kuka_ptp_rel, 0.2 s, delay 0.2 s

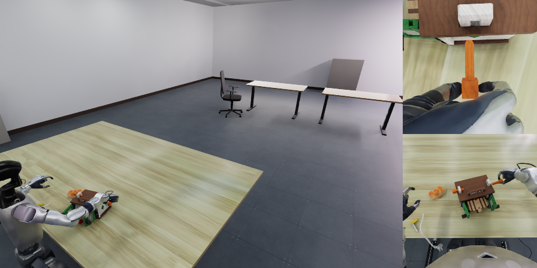R joints -51 -45 40 31 -27 -8 29, 395 -156 111, -10 26 -96, 97 25 -3, 17, tips -6 80 132, -3 111 131, -12 81 87, -26 81 86, -39 85 77. L joints 28 15 34 -34 48 -21 -2, 241 247 215, 76 -25 -61, 65 15 75, 41, tips 0 71 135, 0 126 135, 12 82 88, 27 82 88, 40 85 79. Camera -206 -1270 1109, 76 50 -41, 55 -84 0

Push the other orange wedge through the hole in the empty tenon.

R: PTP_REL {A1 0.05, A2 -0.10, A3 -0.06, A4 -0.01, A5 0.01, A6 0.01, A7 -0.04}
R: GRIP(0.0)
L: GRIP(44.6)
